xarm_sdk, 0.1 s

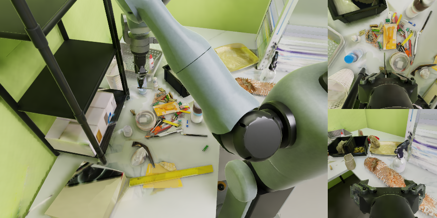R 300 -321 128, 78 24 -57, 27 -96 -4, 103. L 485 355 169, -10 10 -99, -99 -4 9, 5. Camera -179 441 875, 58 -17 -80, -28 -96 0
right.set_servo_cartesian([300.1, -321.4, 128.2, -176.5, -55.0, 13.0])
right.set_gripper_position(850)
left.set_servo_cartesian([485.0, 354.6, 169.4, 174.7, 5.8, -88.0])
left.set_gripper_position(42)

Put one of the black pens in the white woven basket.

left.set_servo_cartesian([514.3, 356.6, 182.5, 175.4, 8.5, -87.0])
left.set_gripper_position(0)
